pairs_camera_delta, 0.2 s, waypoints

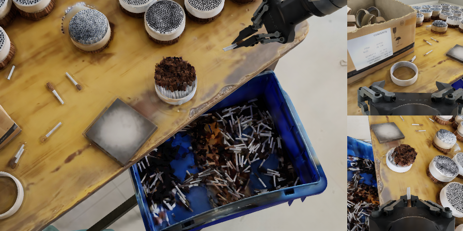R 123 -138 952, -64 34 69, -37 -92 10, 7. L -296 204 801, -6 -58 81, 100 -8 2, 103. Camera 904, 0 -33 -95

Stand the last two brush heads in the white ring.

R: position x=+1 y=+0 z=+0 rotation rx=+16.0 ry=-8.3 rz=-17.7 grip=-5
